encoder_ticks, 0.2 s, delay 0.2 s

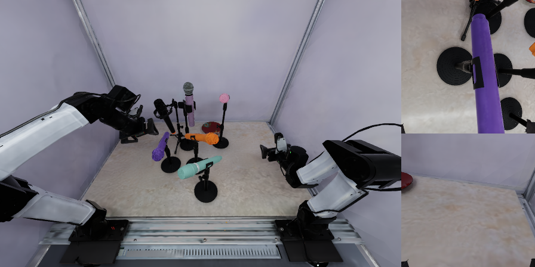R joints 0 91 12 70 -5 -8, 367 -379 120, 98 10 -17, 12 -99 12, 95. L joints -31 76 85 -68 1 -40, 274 236 273, 43 -28 -86, 7 -94 34, 95. Camera -167 3 662, 76 0 -65, 0 -100 0
2046,3084,2180,2847,1992,1957,95,1696,2915,3020,1277,2061,1596,95

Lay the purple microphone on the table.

2046,3084,2180,2846,1992,1957,95,1658,2962,3099,1178,2099,1533,95
